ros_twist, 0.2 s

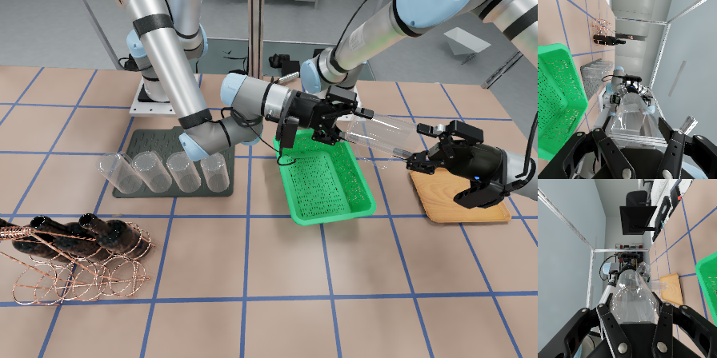R 478 255 349, 36 93 0, 0 0 -100, 73. L 511 337 350, -36 -93 0, 9 -3 100, 87. Camera 819 22 710, -50 6 -86, 2 100 6

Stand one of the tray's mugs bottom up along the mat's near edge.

right_twist: {linear: {x: -0.038, y: -0.094, z: -0.003}, angular: {x: -0.10, y: 0.00, z: 0.00}}
right_gripper: {position: 0.033}
left_twist: {linear: {x: 0.024, y: 0.107, z: 0.000}, angular: {x: 0.13, y: 0.00, z: 0.00}}
left_gripper: {position: 0.088}
